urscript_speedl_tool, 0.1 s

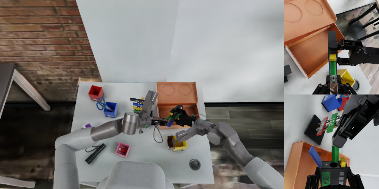R 176 1060 410, -65 54 55, -14 -78 61, 56. L 118 1029 369, 67 68 29, 71 -51 -48, 13. Camera 1214, 0 89 45, 100 0 0

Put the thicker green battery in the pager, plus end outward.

speedl(in_tool([0.000, 0.000, 0.000, 0.00, 0.00, 0.00]), a=5) # right
rq_move(201) # right
speedl(in_tool([-0.006, 0.011, 0.015, 0.00, 0.00, 0.00]), a=5) # left
rq_move(255) # left
